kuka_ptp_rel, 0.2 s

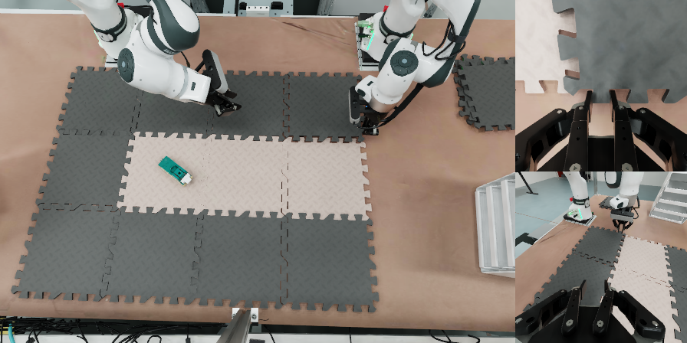R joints 26 8 16 -127 57 138 -111, 363 -43 214, -22 61 -76, 94 33 0, 42. L joints -18 8 3 -161 11 170 65, 359 417 31, 4 4 -100, -100 3 -4, 25. Camera 872 45 1041, -32 -2 -95, -2 100 -1

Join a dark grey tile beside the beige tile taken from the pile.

R: GRIP(42.2)
L: PTP_REL {A1 0.82, A2 0.31, A3 -0.88, A4 0.28, A5 -1.62, A6 -0.31, A7 1.55}
L: GRIP(0.0)
